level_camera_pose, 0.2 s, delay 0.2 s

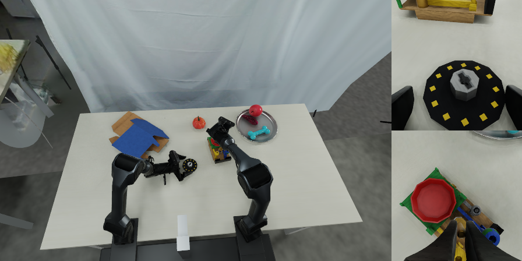R 165 906 548, 25 90 35, 82 0 -58, 8. L -20 1042 470, 81 47 34, 39 -1 -92, 90. Camera 1054, 2 83 56, 100 -3 0
R541726387525590535582500442008 L495760367581547534539499408090

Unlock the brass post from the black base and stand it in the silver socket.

R541729387525590534582499442000 L495760368581547535540499408090
